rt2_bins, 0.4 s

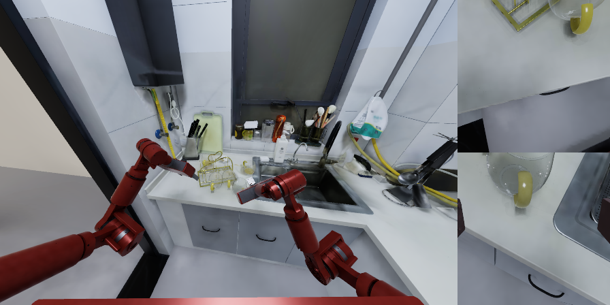R 560 -107 363, 69 5 -72, 30 -93 22, 80. L 631 208 394, 49 -21 -84, -39 -92 1, 94. Base. Camera 104 0 843, 86 0 -50, -1 -100 0

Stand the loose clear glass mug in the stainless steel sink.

0 128 128 128 128 128 128 40 128 128 128 128 128 128 0 144 126 130
